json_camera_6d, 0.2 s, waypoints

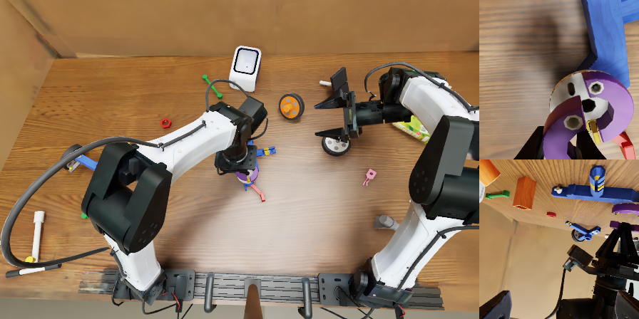R 205 -101 676, -88 7 48, -4 98 -20, 71. L -3 27 734, 6 40 91, 99 8 -10, 19. Camera 748, -5 -38 -92
{"right": {"position": [0.205, -0.101, 0.676], "rotation": [0.482, 0.194, 0.855, -0.037, 0.979, -0.202], "gripper": 0.071}, "left": {"position": [-0.003, 0.027, 0.734], "rotation": [0.117, -0.913, 0.392, 0.991, 0.082, -0.105], "gripper": 0.019}}

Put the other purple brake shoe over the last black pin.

{"right": {"position": [0.206, -0.102, 0.676], "rotation": [0.491, 0.191, 0.850, -0.041, 0.980, -0.196], "gripper": 0.071}, "left": {"position": [-0.002, 0.027, 0.739], "rotation": [0.116, -0.916, 0.383, 0.991, 0.083, -0.101], "gripper": 0.000}}
